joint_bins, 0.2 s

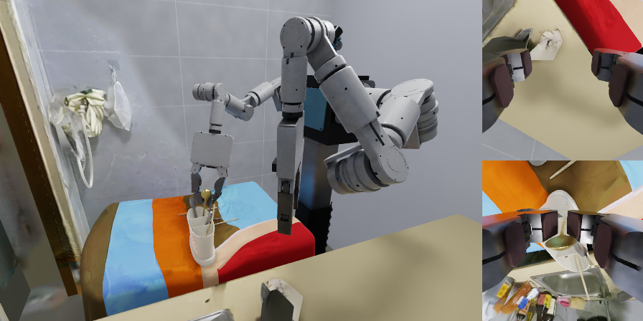R joints -23 113 64 -46 19 93 155, 610 103 146, 23 24 -94, -86 50 -9, 19. L joints -151 -66 117 -106 -76 142 -23, 441 441 259, -7 -4 -100, -66 -75 7, 102. Camera 759 927 631, -32 -88 -34, -94 34 0

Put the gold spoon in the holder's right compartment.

129 128 130 129 129 128 127 63 128 128 128 128 128 128 128 253
